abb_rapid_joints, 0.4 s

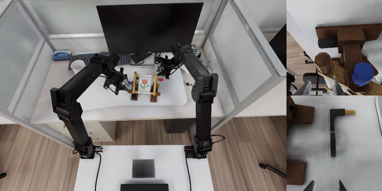R joints 12 128 117 -64 -39 -71, 455 -96 80, 4 66 -75, 100 -4 1, 28. L joints -21 103 93 -69 27 -108, 321 85 115, -5 -49 -87, 99 -11 0, 29. Camera -140 -10 833, 50 1 -87, 0 -100 -1
T_ROB_R: MoveAbsJ [11.9,127.9,116.8,-64.2,-39.1,-71.2], vmax, fine, tool0;
T_ROB_R: g_MoveTo 27.6;
T_ROB_L: MoveAbsJ [-21.4,102.8,92.9,-68.6,26.5,-108.1], vmax, fine, tool0;
T_ROB_L: g_MoveTo 28.9;

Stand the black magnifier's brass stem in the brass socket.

T_ROB_R: MoveAbsJ [12.2,130.8,117.1,-60.8,-44.2,-71.2], vmax, fine, tool0;
T_ROB_R: g_MoveTo 29.0;
T_ROB_L: g_MoveTo 28.0;
